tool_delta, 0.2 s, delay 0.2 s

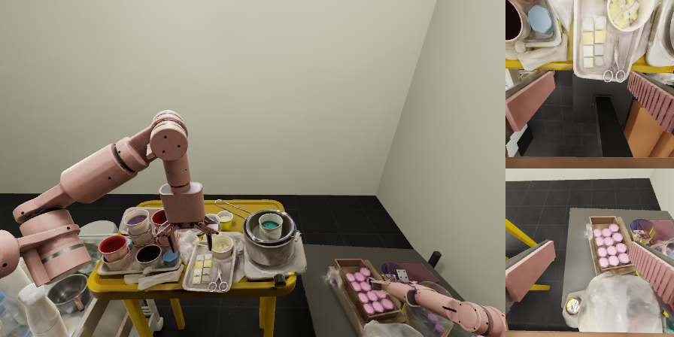R 438 739 511, -3 69 72, 100 4 1, 81. L -153 484 426, 1 100 0, 100 -1 5, 81. Base. Camera 610, 0 50 87, 100 0 0

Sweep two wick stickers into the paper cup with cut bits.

R500500500500500500500 L500500500500500500500 B519495500
